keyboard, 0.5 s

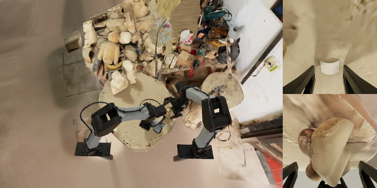R 185 954 365, -49 85 -20, 43 4 -90, 98. L 43 974 280, -1 100 0, -48 0 -88, 46. Camera 995, 1 89 46, 100 -1 0

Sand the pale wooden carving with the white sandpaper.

R> a1 f3 L> f4 x1
